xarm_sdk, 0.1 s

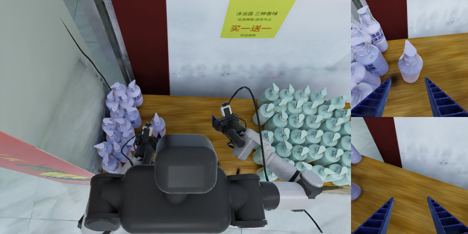R 413 -223 260, 74 28 -61, 35 -94 0, 62. L 324 111 242, 78 -13 -61, -16 -99 0, 62. Camera -40 3 1474, 34 -1 -94, -1 -100 0
right.set_servo_cartesian([412.6, -222.9, 259.9, -180.0, -52.5, 20.5])
right.set_gripper_position(508)
left.set_servo_cartesian([323.9, 111.3, 242.5, 179.9, -52.3, -9.2])
left.set_gripper_position(510)

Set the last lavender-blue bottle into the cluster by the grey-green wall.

right.set_servo_cartesian([414.5, -229.4, 259.9, -180.0, -52.6, 20.3])
right.set_gripper_position(512)
left.set_servo_cartesian([327.5, 106.3, 241.9, 180.1, -52.3, -9.5])
left.set_gripper_position(516)
